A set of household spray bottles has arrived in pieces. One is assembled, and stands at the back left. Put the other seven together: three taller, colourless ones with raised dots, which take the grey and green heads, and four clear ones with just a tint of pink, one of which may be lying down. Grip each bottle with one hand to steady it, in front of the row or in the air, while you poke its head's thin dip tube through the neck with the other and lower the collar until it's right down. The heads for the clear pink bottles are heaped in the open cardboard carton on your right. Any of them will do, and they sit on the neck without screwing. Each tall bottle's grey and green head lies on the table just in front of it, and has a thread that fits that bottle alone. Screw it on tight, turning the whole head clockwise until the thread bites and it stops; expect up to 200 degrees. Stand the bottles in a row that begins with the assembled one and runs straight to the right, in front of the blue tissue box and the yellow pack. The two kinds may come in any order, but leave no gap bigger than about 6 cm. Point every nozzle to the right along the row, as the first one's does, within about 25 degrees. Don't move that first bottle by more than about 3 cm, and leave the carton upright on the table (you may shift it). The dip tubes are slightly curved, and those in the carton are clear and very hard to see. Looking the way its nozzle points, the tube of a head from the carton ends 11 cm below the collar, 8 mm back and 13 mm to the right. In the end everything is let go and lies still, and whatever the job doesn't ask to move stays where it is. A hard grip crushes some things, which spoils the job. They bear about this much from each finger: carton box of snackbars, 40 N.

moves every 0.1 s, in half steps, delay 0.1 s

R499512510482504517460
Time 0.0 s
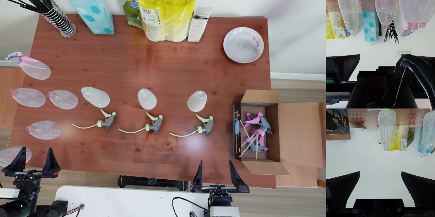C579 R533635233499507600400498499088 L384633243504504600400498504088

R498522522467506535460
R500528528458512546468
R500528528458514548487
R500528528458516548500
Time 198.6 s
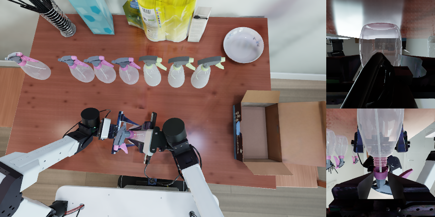C579 R460641253406530515484500401028 L465664253596524486514500599076

L498518502497496508490
L498518502497496508490
L498518502497494506490
L498518502497494506490
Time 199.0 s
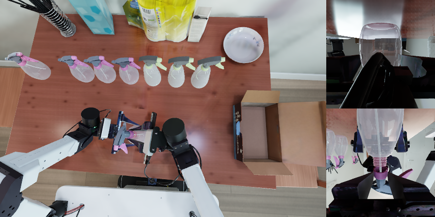C579 R460641253406530515484500401028 L465664253596524486515500599076

L498518502497494506490
L498518502497496508490
L498518502497496508490
R500508504497498488490 L498518502497496508490
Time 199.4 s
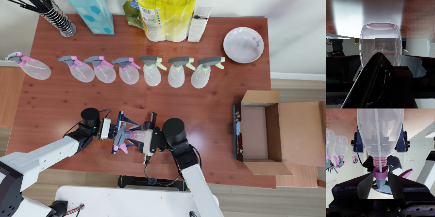C579 R460641253406530515484500401028 L465664253596524486514500599076

R497514506496498478490 L498518502497494506490
R500522502496498482490 L496518502497494506490
R502528496497500490490 L498518502497494506490
R508522497 L498518502497496508490
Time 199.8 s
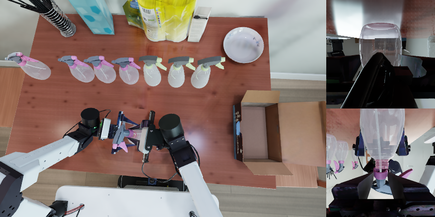C579 R460643254409538514485500401028 L465664253596524486514500599076

R514512499 L498518502497496508490
R520506500 L498518502497496508490
R524508498 L498518502497494506490
R520508500501502508490 L496518502497494506490
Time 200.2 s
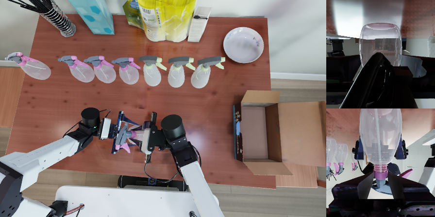C579 R462644253408538513486500401028 L465664253596524486515500599076

R516508503501502514490 L496518502497494506490
R512508505500502522490 L496520504495494508490
R510508505500504526490 L496520504495494508490
R510508505500504528490 L494520503495494508490
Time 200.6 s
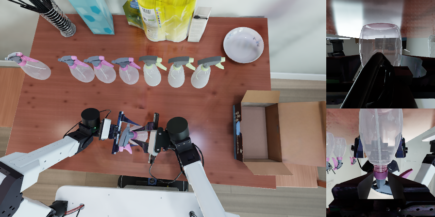C579 R463645253404527512488502401028 L465664253596524486515499599076

R507506507497504530490 L494520503495494508490
R507504507497504530490 L494520503495494508490
R506502505499504530490 L494520503495494508490
R506500505500504528490 L494520503495494508490
